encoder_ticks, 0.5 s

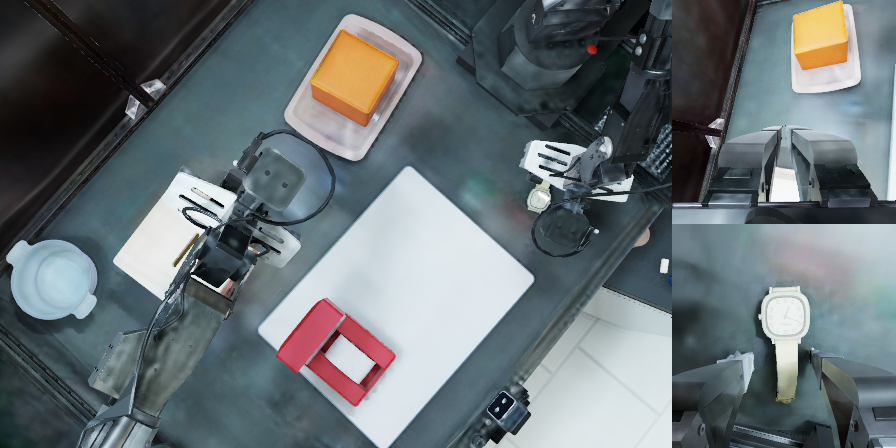R joints 45 -9 58 -2 41 28, -145 -325 20, 0 -1 -100, 94 34 0, 39. L joints 14 5 10 24 35 -4, 173 -9 213, 37 -58 -72, -92 -17 -35, 2. Camera 11 13 848, 7 -7 -100, -76 -65 0
2565,1943,2707,2026,2509,2366,39,2206,2100,2166,2319,2442,2000,2

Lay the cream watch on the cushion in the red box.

2558,1943,2708,2032,2504,2352,2,2206,2100,2166,2319,2442,2000,2
